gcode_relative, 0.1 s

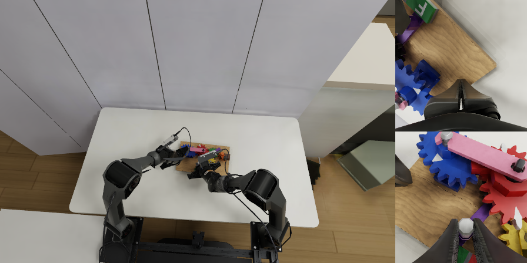R 301 -3 57, 64 32 -69, 44 -90 -1, 13. L 335 103 33, 29 -19 -94, -55 77 -32, 0. Camera -95 6 1091, 49 0 -87, 3 -100 1

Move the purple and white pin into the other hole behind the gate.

T1 G91 G1 X2.1 Y1.8 Z5.3 A0.4 B-0.7 C-0.3 S0.0
